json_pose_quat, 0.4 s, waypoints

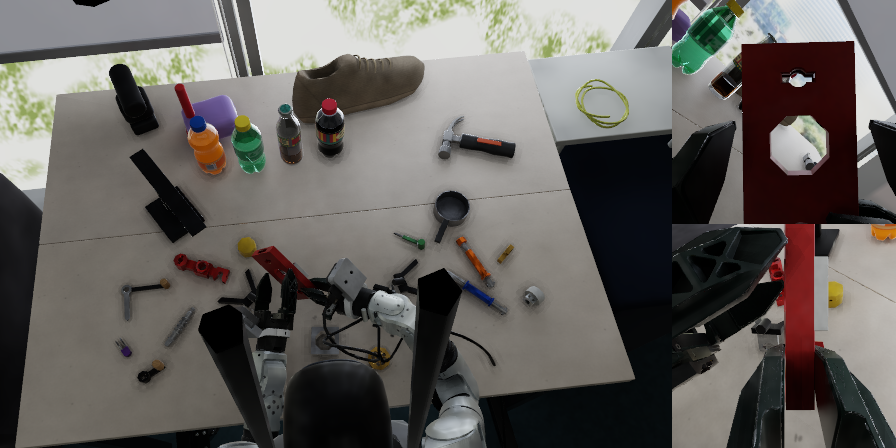R 303 42 129, 45 82 -36, 84 -53 -16, 14. L 320 97 145, 97 -14 19, -24 -60 76, 74. Camera -27 12 1047, 44 -3 -90, -8 -100 -1
{"right": {"position": [0.303, 0.042, 0.129], "rotation": [0.329, -0.743, -0.358, -0.460], "gripper": 0.014}, "left": {"position": [0.320, 0.097, 0.145], "rotation": [0.380, 0.594, 0.231, 0.670], "gripper": 0.074}}

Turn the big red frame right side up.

{"right": {"gripper": 0.000}, "left": {"position": [0.296, 0.100, 0.151], "rotation": [0.380, 0.595, 0.228, 0.670], "gripper": 0.075}}
